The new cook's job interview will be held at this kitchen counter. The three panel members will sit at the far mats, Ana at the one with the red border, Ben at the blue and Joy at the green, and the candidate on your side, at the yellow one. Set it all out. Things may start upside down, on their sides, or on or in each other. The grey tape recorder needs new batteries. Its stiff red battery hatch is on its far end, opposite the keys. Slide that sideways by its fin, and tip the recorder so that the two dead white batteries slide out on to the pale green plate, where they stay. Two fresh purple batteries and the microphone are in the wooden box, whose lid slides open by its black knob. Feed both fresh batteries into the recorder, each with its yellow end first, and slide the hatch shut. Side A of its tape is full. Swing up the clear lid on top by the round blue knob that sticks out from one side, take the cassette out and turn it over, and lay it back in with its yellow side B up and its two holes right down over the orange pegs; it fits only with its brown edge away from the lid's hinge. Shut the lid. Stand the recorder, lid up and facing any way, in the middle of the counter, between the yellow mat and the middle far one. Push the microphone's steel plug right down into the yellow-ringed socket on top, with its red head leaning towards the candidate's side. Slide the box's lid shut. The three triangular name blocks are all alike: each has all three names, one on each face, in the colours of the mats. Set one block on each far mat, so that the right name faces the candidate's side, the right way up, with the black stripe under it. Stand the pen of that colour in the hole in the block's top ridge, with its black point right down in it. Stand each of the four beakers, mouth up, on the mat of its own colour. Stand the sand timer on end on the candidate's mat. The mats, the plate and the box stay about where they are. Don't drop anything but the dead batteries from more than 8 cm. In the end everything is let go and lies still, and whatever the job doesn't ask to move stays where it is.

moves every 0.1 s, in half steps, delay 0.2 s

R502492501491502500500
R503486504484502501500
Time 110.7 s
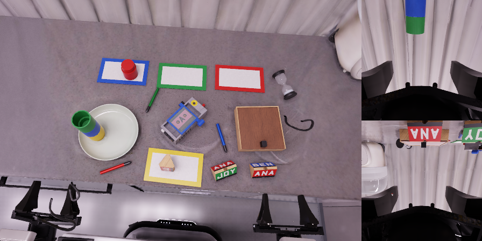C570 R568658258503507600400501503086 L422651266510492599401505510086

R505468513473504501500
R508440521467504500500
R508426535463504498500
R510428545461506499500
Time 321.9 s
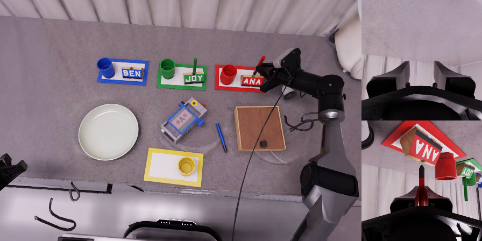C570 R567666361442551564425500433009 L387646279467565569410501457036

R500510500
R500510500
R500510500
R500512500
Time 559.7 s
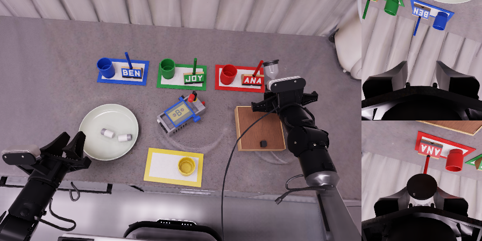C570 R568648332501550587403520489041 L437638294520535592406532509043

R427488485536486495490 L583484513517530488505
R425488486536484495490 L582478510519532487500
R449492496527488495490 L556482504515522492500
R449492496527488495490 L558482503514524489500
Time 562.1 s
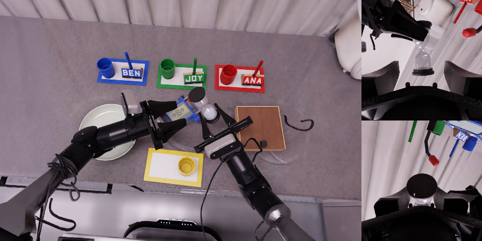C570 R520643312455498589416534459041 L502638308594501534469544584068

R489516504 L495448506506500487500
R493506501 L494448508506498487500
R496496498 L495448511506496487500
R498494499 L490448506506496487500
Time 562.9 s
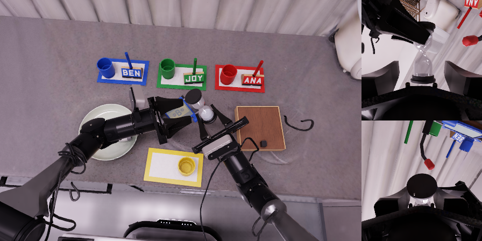C570 R518646312453497588417535457041 L505640310596501528474545586068

L484438501509492486500
L485444499508494488500
L489458499506494492500
L494478499
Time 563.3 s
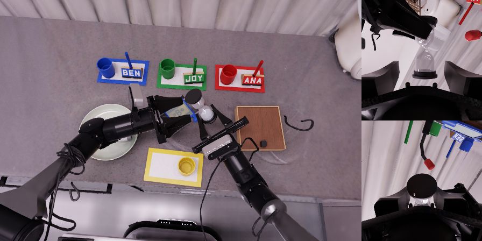C570 R518646312453497588417535457041 L505637310596498529475544586068

L497494501
hold
L500506500
L500506500
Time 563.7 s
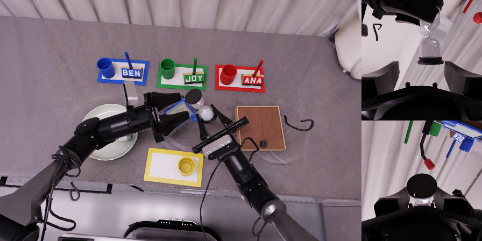C570 R518646312453497588417535457041 L503632310595494531475543587068

L500506500
L499506502
L499504502
L499504502
L500504500
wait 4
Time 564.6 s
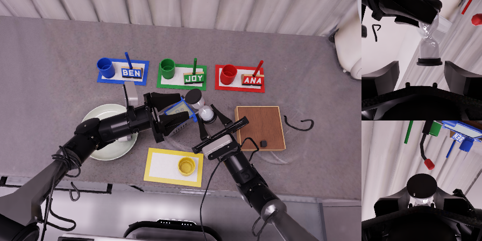C570 R518646312453497588417535457041 L503633310595494531474543586068

L502506505498500499500
L506514512
L508524515495498497500
L510534520494498499500
L518524518
L528514511
L536502508
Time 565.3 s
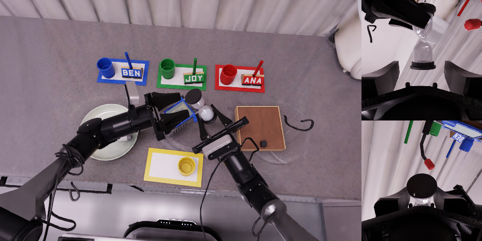C570 R518646312453497588417535457041 L504636313594495533473545585068

L539494507
L528494507
L525496508
L523496507
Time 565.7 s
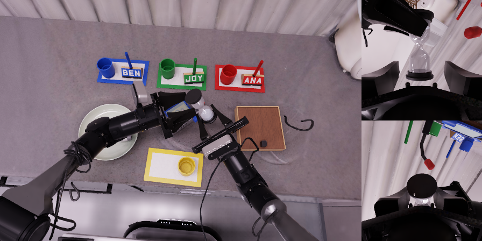C570 R518646312453497588417535457041 L508637314594496533472546584068

L524494505
L521494503
L521494503
L522494506
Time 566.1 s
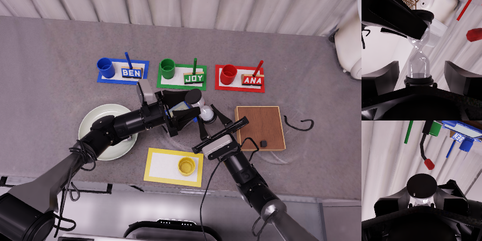C570 R518646312453497588417535457041 L511637315594496534472546584068

L520494505
L514494502
L510494498
L508492497
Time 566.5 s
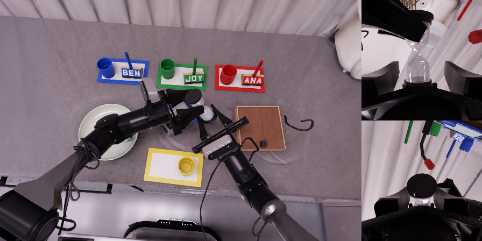C570 R518646312453497588417535457041 L513637316594496534472545584068

L508492497
L505494498
L503496499
hold
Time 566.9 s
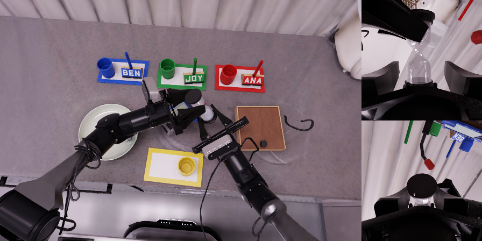C570 R518646312453497588417535457041 L514637316594496533472545585068

hold
L501498498501502498460
L501500498501502498460
L501500498500502500460
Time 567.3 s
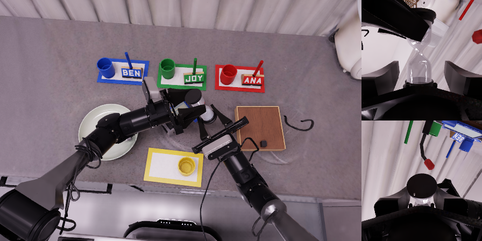C570 R518646312453497588417535457041 L514637316594495533472546585061

L498498499500500500462
L498498499500500500462
L500500500500500500462
hold
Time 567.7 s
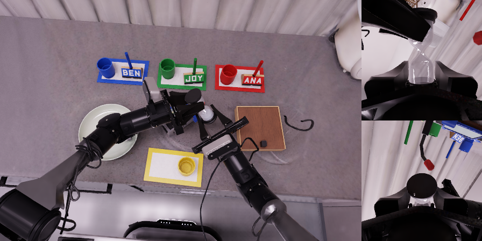C570 R518646312453497588417535457041 L514637316594495533473546585039

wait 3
R500498500502500501528
R500500500502500501528
R500500500502500501523
hold
hold
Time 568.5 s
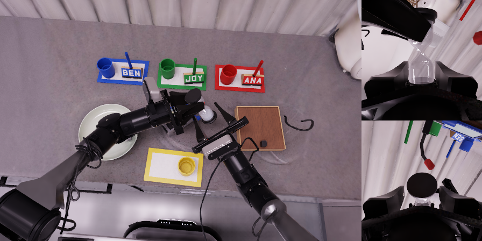C570 R518646312453496588417535457065 L514637316594495533473546585039

hold
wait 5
R509506480
R516510461498500499500
R534522447491504500500
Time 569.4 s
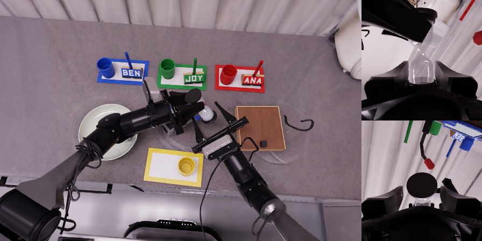C570 R518646312453496588417535457067 L514637316594495533473546585039

R549522444487508500500
R540514462489508499500
R551520462479514503500
R560526458468522507500
